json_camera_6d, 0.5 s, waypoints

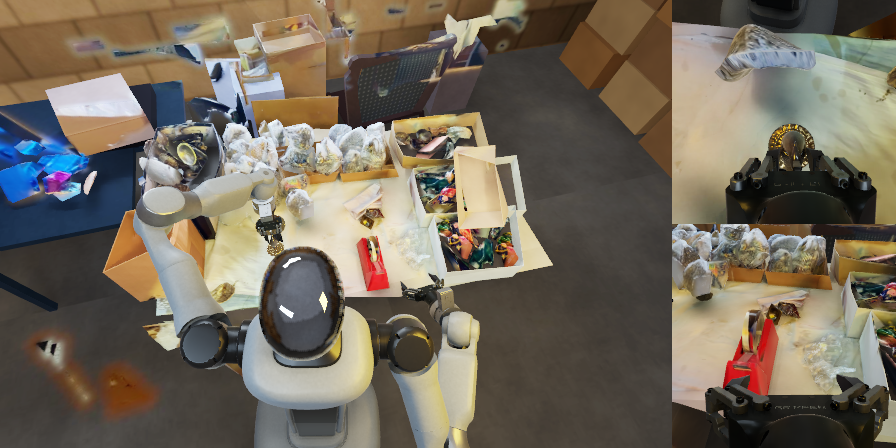R 274 186 1284, -23 -37 90, 96 -25 15, 102. L -240 66 1411, 2 66 75, -97 18 -13, 33. Camera 1368, 2 -52 -86
{"right": {"position": [0.274, 0.186, 1.284], "rotation": [-0.168, -0.897, -0.410, 0.958, -0.247, 0.148], "gripper": 0.102}, "left": {"position": [-0.240, 0.066, 1.411], "rotation": [0.223, 0.731, -0.645, -0.975, 0.179, -0.134], "gripper": 0.033}}

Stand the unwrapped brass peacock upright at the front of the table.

{"right": {"position": [0.274, 0.186, 1.284], "rotation": [-0.168, -0.897, -0.410, 0.958, -0.247, 0.148], "gripper": 0.102}, "left": {"position": [-0.125, 0.064, 1.429], "rotation": [0.223, 0.735, -0.640, -0.975, 0.179, -0.134], "gripper": 0.009}}
